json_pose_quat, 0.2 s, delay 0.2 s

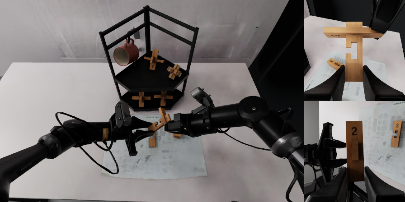R 240 -50 240, 15 78 -61, 12 -63 -77, 24. L 255 21 198, 23 -90 -36, -96 -27 6, 24. Camera 10 2 715, 57 2 -82, 2 -100 -1
{"right": {"position": [0.240, -0.050, 0.240], "rotation": [0.430, -0.898, -0.021, -0.095], "gripper": 0.024}, "left": {"position": [0.255, 0.021, 0.198], "rotation": [0.362, 0.668, -0.483, 0.436], "gripper": 0.024}}

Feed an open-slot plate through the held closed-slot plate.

{"right": {"position": [0.242, -0.050, 0.239], "rotation": [0.428, -0.898, -0.021, -0.099], "gripper": 0.012}, "left": {"position": [0.261, 0.010, 0.208], "rotation": [0.362, 0.671, -0.479, 0.435], "gripper": 0.012}}
